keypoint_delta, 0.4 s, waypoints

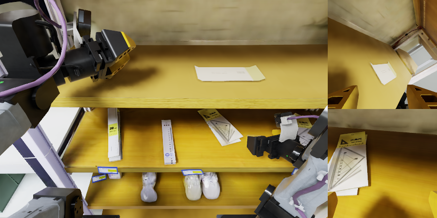R 316 472 416, -27 37 89, 96 6 27, 92. L -83 176 402, 80 1 60, 39 -78 -50, 45. Camera 526, -1 65 76, 100 1 0

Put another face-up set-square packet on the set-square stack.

R460497519476509473475502505 L500500500502497498498504502
